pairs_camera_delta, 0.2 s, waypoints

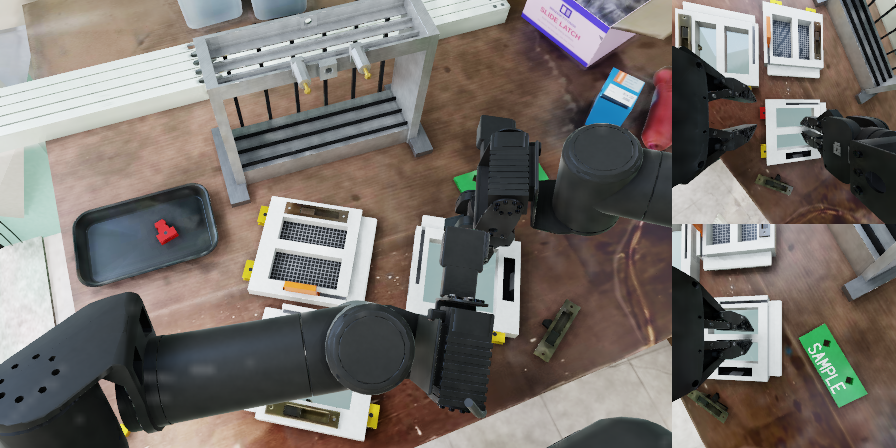R 202 52 825, -1 45 89, 98 16 -7, 16. L 130 149 729, 7 12 99, 98 15 -9, 45. Camera 783, 0 -45 -89

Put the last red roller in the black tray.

R: grip=-16 | L: position x=+0 y=+0 z=+0 grip=+1
